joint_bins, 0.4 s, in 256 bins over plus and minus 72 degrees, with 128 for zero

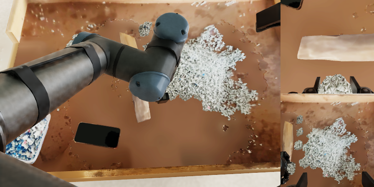R joints -71 -54 -112 -77 81 15, 380 -307 433, 49 0 -87, 1 -100 1, 88. L joints -116 -105 -111 -54 90 -122, 416 -96 91, 0 1 -100, 99 10 0, 51. Camera 67 6 767, 46 -6 -89, -7 -100 3

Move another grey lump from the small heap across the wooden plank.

128 128 128 128 128 128 255 128 120 124 140 128 126 32
